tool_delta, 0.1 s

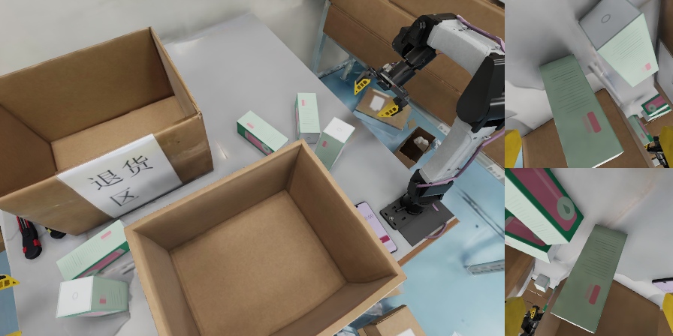R 353 606 550, -57 77 -27, 76 39 -51, 94. L -487 606 -2, 47 79 39, -13 -38 92, 94. Camera 777, 0 88 47, 100 0 0

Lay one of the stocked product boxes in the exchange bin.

R485486528508477532500 L492500514488480470500
